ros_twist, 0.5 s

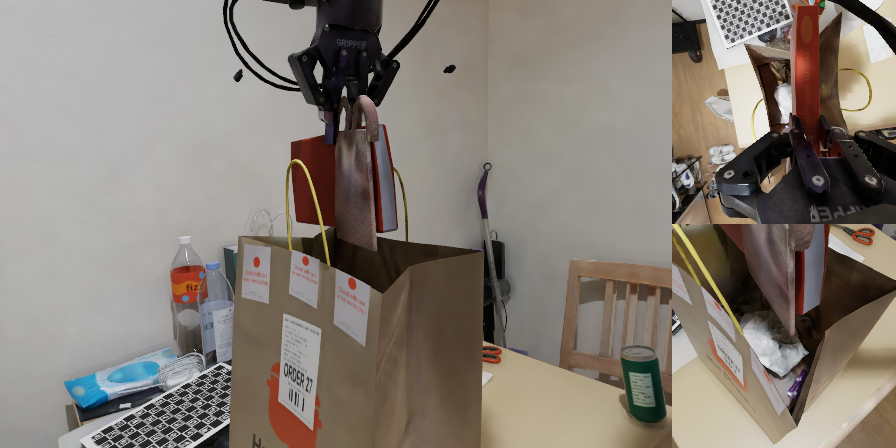R 605 126 518, 20 -2 -98, -13 -99 0, 24. Camera 170 457 491, 80 -58 -15, -59 -80 -4

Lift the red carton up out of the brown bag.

twist: {linear: {x: -0.006, y: 0.004, z: -0.028}, angular: {x: -0.45, y: 0.09, z: -0.06}}
gripper: {position: 0.023}
